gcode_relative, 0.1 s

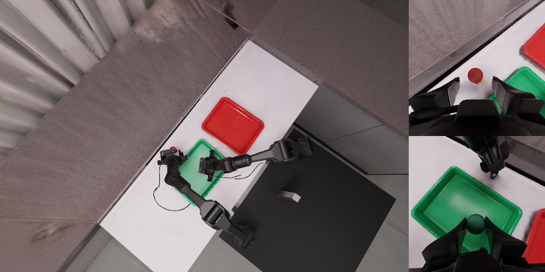R 384 125 113, 43 29 -86, 52 -85 -3, 37. L 563 170 95, 46 -42 -79, -68 -73 0, 69. Camera 347 167 1273, 11 -15 -98, -80 -60 0

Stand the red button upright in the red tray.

T1 G91 G1 X0.1 Y0.3 Z-2.9 A0.0 B0.0 C0.0 S0.0
T2 G91 G1 X0.0 Y0.0 Z0.0 A0.0 B0.0 C0.0 S69.2
